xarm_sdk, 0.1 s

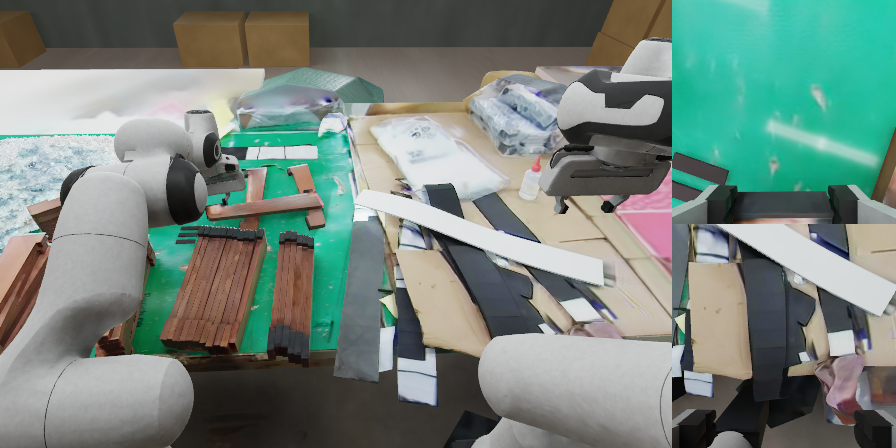R 320 -470 366, -3 1 -100, 1 -100 -2, 78. L 753 335 66, -12 2 -99, 32 -95 -6, 52. Camera -218 24 800, 76 -5 -65, -6 -100 1
right.set_servo_cartesian([319.7, -470.4, 366.2, -179.1, 1.6, 0.8])
right.set_gripper_position(847)
left.set_servo_cartesian([752.6, 335.3, 66.4, -176.6, 6.3, 18.8])
left.set_gripper_position(567)

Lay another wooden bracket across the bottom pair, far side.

left.set_servo_cartesian([760.0, 334.6, 46.2, -180.6, 7.2, 18.2])
left.set_gripper_position(453)
